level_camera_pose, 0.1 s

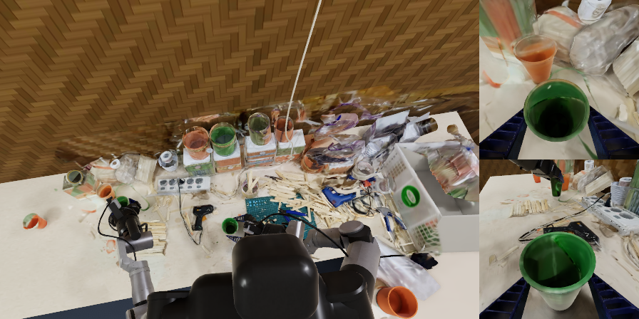R -58 1229 242, -94 26 20, 21 0 98, 70. L -537 1206 343, -50 50 70, 81 0 58, 70. Camera 1275, -1 91 42, 100 1 0
R486807311406526520521500598070 L366802336450550570581500558070

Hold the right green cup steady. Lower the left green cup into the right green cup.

R486807311406526520521500598044 L366801336450550570581500558050
